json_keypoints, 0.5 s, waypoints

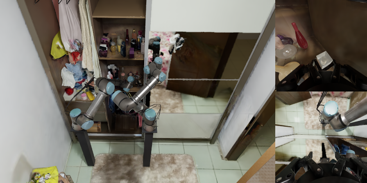R 261 -439 434, 17 0 -99, -3 100 -1, 88. L 641 -270 44, 54 -35 -77, -54 -84 0, 70. Camera -1299 -252 1796, 72 0 -70, 1 -100 1
{"right": {"points": [241.1, -438.9, 552.3, 262.8, -493.2, 434.5, 260.0, -385.7, 433.5]}, "left": {"points": [576.6, -228.0, 135.7, 616.5, -308.0, 43.9, 665.6, -232.1, 43.5]}}

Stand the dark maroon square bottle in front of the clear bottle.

{"right": {"points": [241.0, -438.7, 552.4, 262.7, -493.0, 434.6, 260.0, -385.5, 433.7]}, "left": {"points": [529.9, -218.6, 165.7, 599.0, -261.0, 73.7, 610.5, -212.1, 73.6]}}
